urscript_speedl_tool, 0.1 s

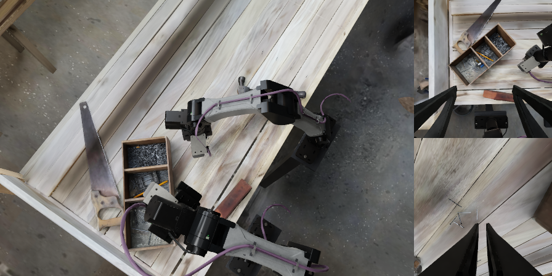R -44 1134 329, -4 100 1, -98 -4 -19, 12. L -104 855 50, -40 88 27, 55 0 83, 90. Camera 1169, 0 96 27, 100 0 0

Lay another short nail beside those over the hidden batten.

speedl(in_tool([0.003, -0.015, 0.054, 0.13, 0.03, -0.01]), a=5) # right
rq_move(221) # right
speedl(in_tool([0.000, 0.000, 0.000, 0.00, 0.00, 0.00]), a=5) # left
rq_move(0) # left
